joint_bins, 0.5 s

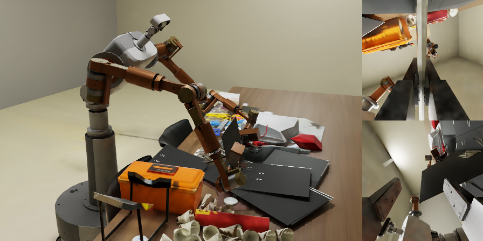R joints 37 66 -95 -49 91 -99 139, 815 -295 240, 3 100 0, -30 1 -95, 48. L joints 1 69 -44 -52 -142 57 -60, 777 51 136, -4 -100 1, 97 -3 25, 2. Base. Camera 1024 -1719 902, -28 90 -34, 95 30 0

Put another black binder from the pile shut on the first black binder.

128 128 128 128 128 128 128 145 135 125 125 113 136 121 148 0 128 128 128
